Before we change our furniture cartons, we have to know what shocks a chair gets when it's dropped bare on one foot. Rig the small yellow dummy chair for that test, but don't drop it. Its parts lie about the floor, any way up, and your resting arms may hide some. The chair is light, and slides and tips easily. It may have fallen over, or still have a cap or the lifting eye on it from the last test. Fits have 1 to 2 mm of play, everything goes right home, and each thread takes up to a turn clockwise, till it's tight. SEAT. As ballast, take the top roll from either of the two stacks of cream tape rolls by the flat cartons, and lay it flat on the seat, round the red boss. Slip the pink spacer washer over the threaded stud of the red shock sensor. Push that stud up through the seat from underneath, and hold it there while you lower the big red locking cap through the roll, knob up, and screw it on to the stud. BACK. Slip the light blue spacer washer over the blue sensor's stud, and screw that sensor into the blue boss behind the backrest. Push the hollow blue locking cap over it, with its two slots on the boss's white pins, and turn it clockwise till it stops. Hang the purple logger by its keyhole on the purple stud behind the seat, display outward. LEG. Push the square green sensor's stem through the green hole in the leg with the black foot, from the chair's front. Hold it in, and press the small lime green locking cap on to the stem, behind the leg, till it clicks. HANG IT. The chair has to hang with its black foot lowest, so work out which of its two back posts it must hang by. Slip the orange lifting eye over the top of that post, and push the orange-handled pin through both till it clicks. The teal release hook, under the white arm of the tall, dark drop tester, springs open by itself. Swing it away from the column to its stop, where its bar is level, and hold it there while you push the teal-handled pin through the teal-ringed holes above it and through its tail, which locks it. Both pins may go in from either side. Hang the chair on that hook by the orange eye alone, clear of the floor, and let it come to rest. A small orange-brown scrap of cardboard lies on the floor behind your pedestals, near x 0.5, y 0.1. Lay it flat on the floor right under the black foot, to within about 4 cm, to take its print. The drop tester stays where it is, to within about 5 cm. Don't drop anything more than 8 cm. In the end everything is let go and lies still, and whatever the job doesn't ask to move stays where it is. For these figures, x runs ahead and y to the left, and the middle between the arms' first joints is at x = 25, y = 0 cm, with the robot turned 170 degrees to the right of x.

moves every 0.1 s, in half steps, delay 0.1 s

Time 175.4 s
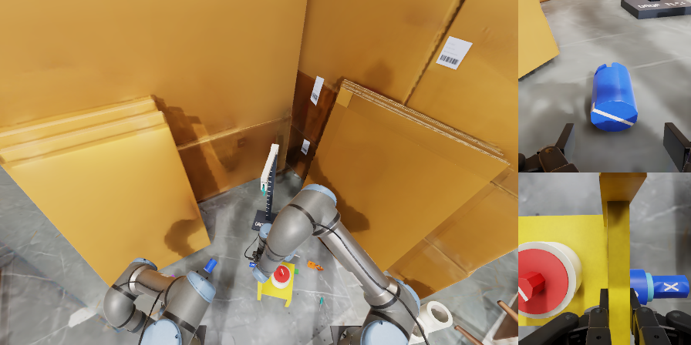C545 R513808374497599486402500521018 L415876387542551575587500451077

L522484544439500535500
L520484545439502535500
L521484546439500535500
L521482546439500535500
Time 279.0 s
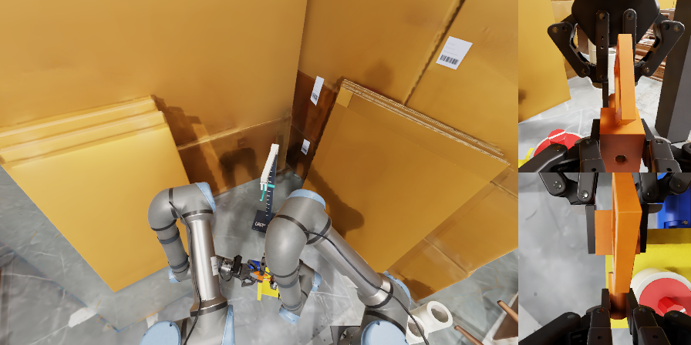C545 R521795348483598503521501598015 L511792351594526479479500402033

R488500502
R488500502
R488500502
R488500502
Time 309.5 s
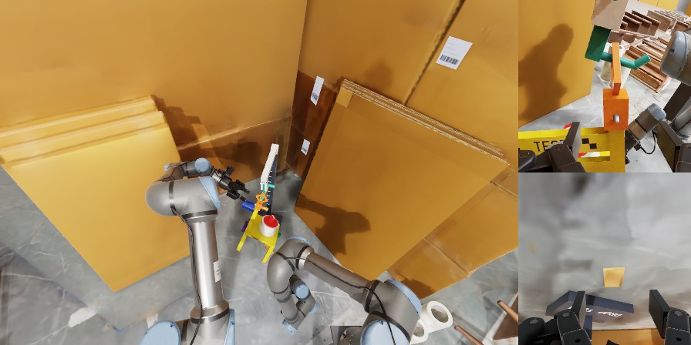C545 R543859392476571566406501466058 L491733438585537463472472408068

R496456505
R496480505
R497498503
hold
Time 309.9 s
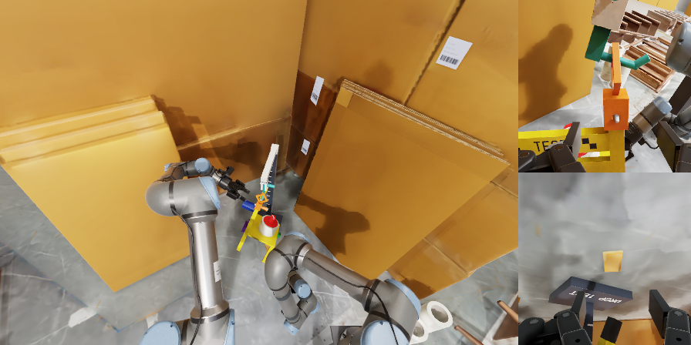C545 R543852392476570567406500466058 L491733438585537463472472408068

hold
hold
hold
hold
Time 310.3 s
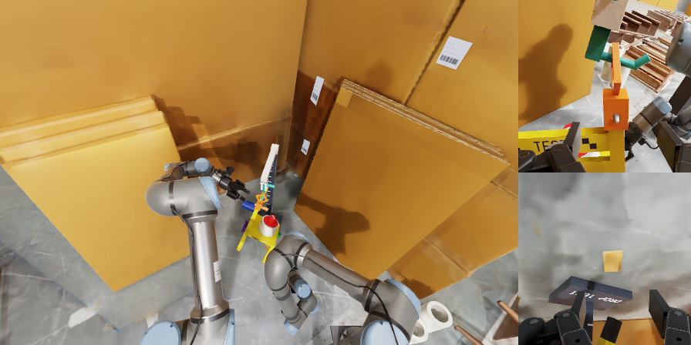C545 R543852392476570567406500466058 L491733438585537463472472408068

hold
hold
hold
hold
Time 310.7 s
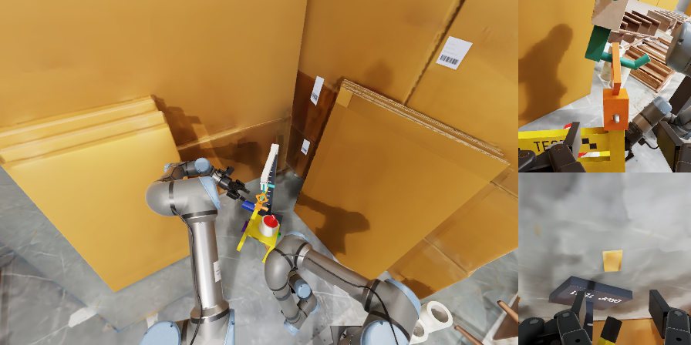C545 R543852392476570567406500466058 L491733438585537463472472408068

hold
hold
hold
hold
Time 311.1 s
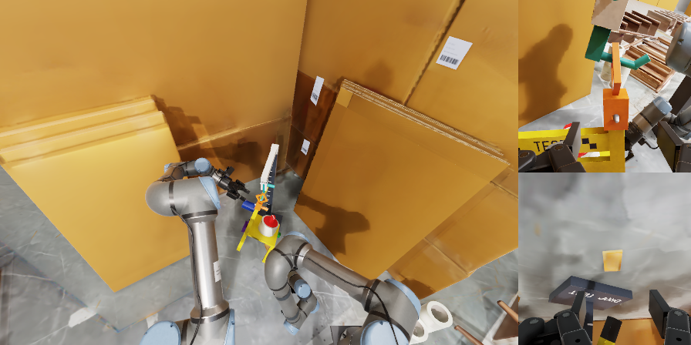C545 R543851392476570567406500466058 L491733438585537463472472408068

done
